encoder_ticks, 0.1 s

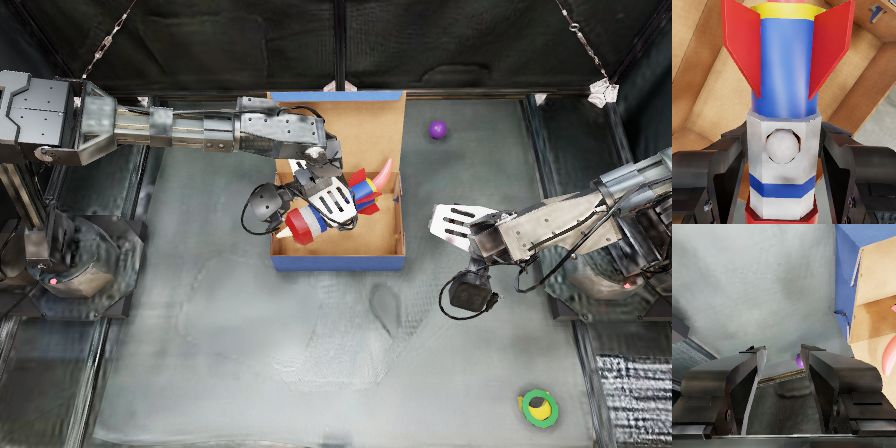R joints 17 -12 36 -29 75 -46, 33 -210 152, 48 0 -87, 25 96 14, 29. L joints 9 20 -3 2 69 156, 73 12 116, 3 -4 -100, -85 -52 0, 47. Camera -295 -15 828, 43 2 -90, 1 -100 -2
2238,1915,2461,1718,2900,1520,29,2149,2279,2019,2067,2836,3821,47

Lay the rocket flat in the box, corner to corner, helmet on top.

2110,1890,2481,1771,2874,1367,29,2153,2280,2017,2067,2837,3817,33
